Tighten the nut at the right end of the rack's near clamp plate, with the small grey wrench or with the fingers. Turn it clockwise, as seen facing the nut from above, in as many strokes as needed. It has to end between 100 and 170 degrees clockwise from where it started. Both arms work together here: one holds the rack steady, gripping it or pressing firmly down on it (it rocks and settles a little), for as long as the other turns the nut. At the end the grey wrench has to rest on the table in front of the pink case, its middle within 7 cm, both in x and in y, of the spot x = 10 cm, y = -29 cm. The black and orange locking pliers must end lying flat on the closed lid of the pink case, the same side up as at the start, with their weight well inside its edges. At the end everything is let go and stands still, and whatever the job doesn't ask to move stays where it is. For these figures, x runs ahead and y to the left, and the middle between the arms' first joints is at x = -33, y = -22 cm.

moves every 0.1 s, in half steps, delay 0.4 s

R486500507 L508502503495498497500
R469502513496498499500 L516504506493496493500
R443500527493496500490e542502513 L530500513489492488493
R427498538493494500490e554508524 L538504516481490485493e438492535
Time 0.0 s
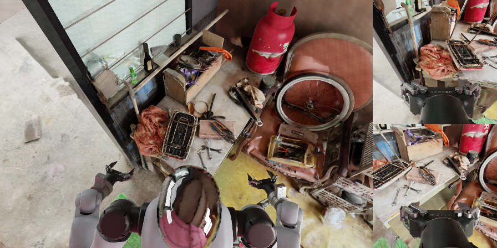C559 R591782345486559579598499518103e572742201 L420781357529559576593501464102e406731209

R407498541492492502485 L549502521479490481488e366434557
R401498547492494502490 L549512513475490483492
R392512539487490498486e724416612 L549516509473488482488
R389514536485488497490e690446654 L552512513475488481492e411466590
R394510540487488498486 L550512515475488481488e430488590
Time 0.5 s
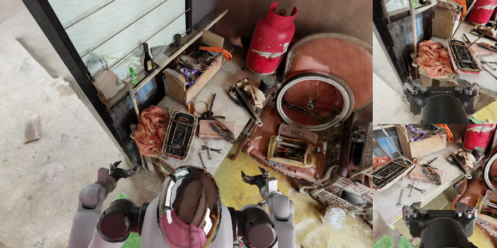C559 R579782353485563577598501518092e586740209 L427782360530564570595485474094e396731218

R398504545489488498490 L547512517476488482492
R400504549491490499486e558522686 L543514519476488482488
R406506550491492496490e532526685 L544514520475488481492e449480598
R408508551489492498486 L542514521477486480489e442452608
R403508555491492499490 L538518518476486482492
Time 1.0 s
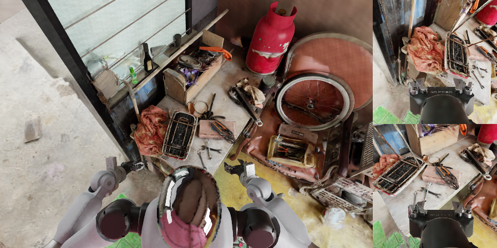C559 R557785361482571568597504522075e621732235 L438785363534573559593465490079e373721237

R404510556493494500486 L539522517473486482488
R407512553491494499490 L539518521475486483492e469450607
R408516551490494501486e445522632 L537520520476486482489e475442606
R410518555491494499490 L535522519475486481492
R414526553489494498485 L534526518475486481488
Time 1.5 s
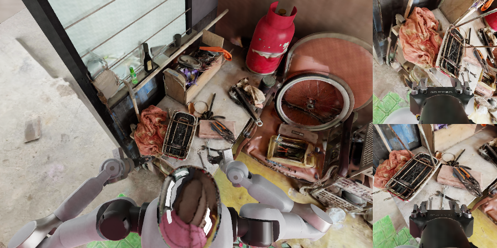C559 R531788374478577559596506527054e623742280 L452788367544578545583446513062e362717262

R411532551488494499490e432508599 L534526521476486482492
R427536548491496499488 L535524519476486482490
R441538542491498499492 L530522520480488484494
R457540529493498500491e467486553 L520520516485490487493
R467536524496498499494e483474547 L515518510488492489500
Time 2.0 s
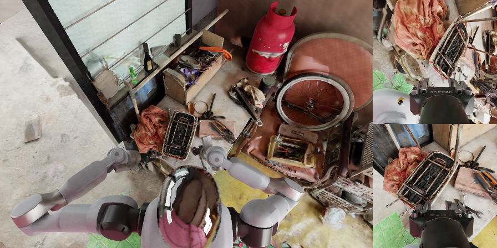C559 R508793385475583550594509532034e608748307 L463794371553578533569437536046e360716281

R486530517497498498495 L510514507493494493500e518538498
R491522511 L507512504493496496500e518534495
R499512504e502480518 L502506504
R500506500e506480516 L498500503
R503502502
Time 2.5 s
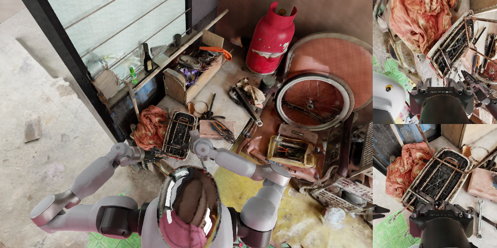C559 R498801392474585546594511533024e600746320 L469797374559576528559436549038e365730283

hold
hold
hold
hold
hold
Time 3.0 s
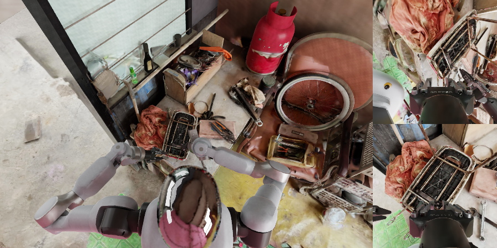C559 R497803393474586545594511534022e599743324 L469798374560576527558436551038e368734282

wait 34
R499510497492500497500 L508514506
R499522497486500496500 L515524510
R499514502491500496500e495468533 L514522507
R501512503492500497500e502456537 L510518507500500500494
R502512504493498496500 L512518508500500500494
R503516502492500494500 L513520506e521530502
R498512499492498497500e494468527 L510516507e516526501
R499510502495498497500e499456531 L507512507
R504508505498500496500 L506510506
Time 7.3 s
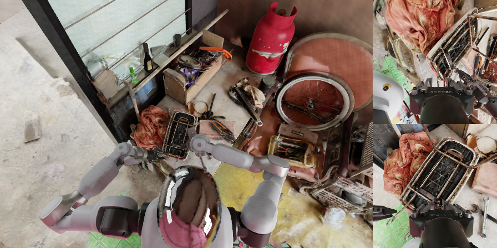C559 R496806392476590537594512533022e598738329 L472802376560576527558436551035e370738283

R502508501497500498500 L508512503
R497508498494500498500e495464526 L508512503
R497504501e497452529 L505508503
R501502506 L503506502
R500506500498498499500 L503506502
